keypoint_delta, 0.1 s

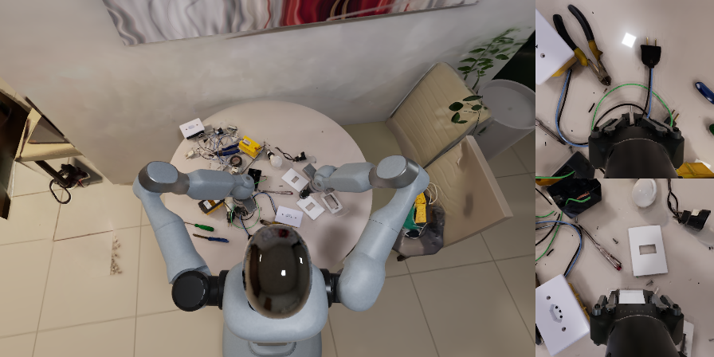R 173 1329 611, -19 96 21, 75 0 67, 44. L -105 1351 511, 1 100 -2, -83 0 -56, 9. Camera 1378, 0 89 46, 100 0 0

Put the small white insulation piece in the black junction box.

R500500500503499504496499498 L501502498503500503496500498
